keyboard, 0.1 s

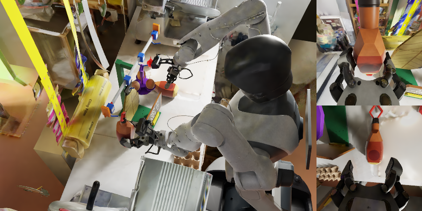R 61 1219 955, -34 94 -2, 28 12 95, 103. L -137 1119 601, -97 6 23, 23 -1 97, 84. Camera 1335, 0 84 55, 100 -1 0

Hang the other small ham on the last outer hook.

R> f3 w2 l1 L> x29
